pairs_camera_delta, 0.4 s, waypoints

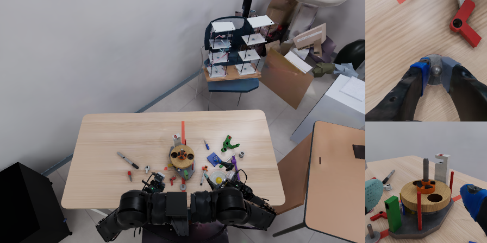R 138 230 1077, -80 -57 18, 59 -69 41, 84. L -111 341 1201, 35 -8 94, 85 45 -28, 8. Camera 1224, -2 -52 -86

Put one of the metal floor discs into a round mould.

R: position x=+0 y=+0 z=+0 rotation rx=+0.2 ry=+0.0 rz=+0.0 grip=-1 | L: position x=+3 y=-6 z=-11 rotation rx=-0.4 ry=-0.2 rz=-0.1 grip=-8
